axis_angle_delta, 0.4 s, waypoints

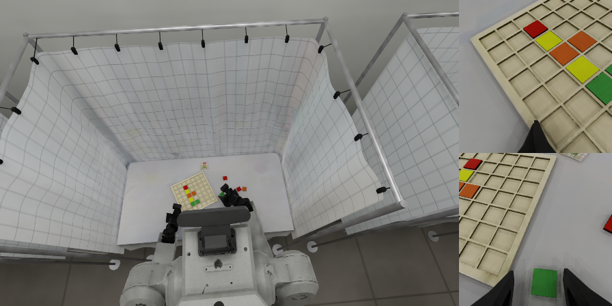R 425 -12 32, 53 57 -62, 68 -73 -9, 44. L 358 239 19, 78 -13 -62, -24 -96 -11, 0. Camera 37 -30 1355, 44 -3 -90, -7 -100 0

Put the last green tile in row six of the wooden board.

right position: 0.3 -0.6 -0.3; rotation: 0.26 -0.18 -0.95 3.6; gripper: 4.5
left position: 0.0 0.0 0.0; rotation: -0.34 -0.92 -0.21 0.1
